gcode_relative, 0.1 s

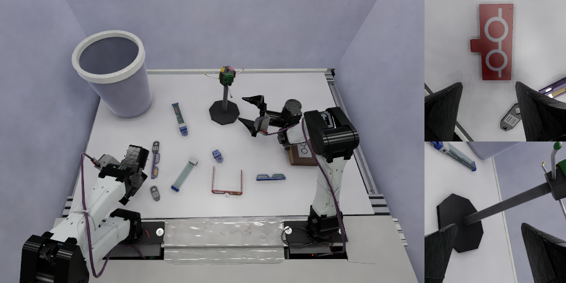R 449 -83 110, 23 97 -1, 50 -11 86, 85. L 148 340 46, 26 49 -83, 86 -51 -3, 68. Camera -112 42 851, 49 0 -87, -1 -100 0

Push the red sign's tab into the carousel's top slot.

T1 G91 G1 X0.0 Y0.0 Z0.0 A0.0 B0.0 C0.0 S85.9
T2 G91 G1 X-0.5 Y0.3 Z-3.9 A0.3 B0.3 C0.2 S66.4
